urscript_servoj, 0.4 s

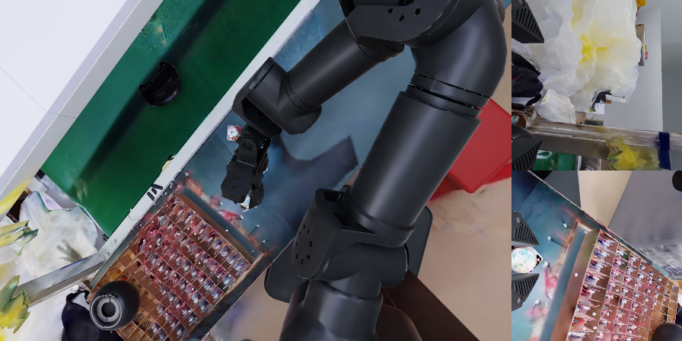R joints -26 -115 64 -141 -43 -5 33, 226 -205 101, 5 67 -74, 100 -7 0, 34. L joints 3 13 35 -144 8 63 -43, 481 349 240, 94 -23 -25, -24 -97 -2, 108. Camera 94 -336 853, 16 6 -99, -96 -24 -17
servoj([-0.4545, -2.0009, 1.1187, -2.4632, -0.7584, -0.0903, 0.5812]) # right
rq_move(175) # right
servoj([0.0525, 0.2223, 0.6149, -2.5207, 0.1338, 1.0978, -0.7483]) # left
rq_move(0) # left

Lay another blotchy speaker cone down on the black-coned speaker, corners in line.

servoj([-0.4391, -1.9524, 1.1176, -2.4617, -0.7362, -0.0584, 0.5570]) # right
rq_move(255) # right
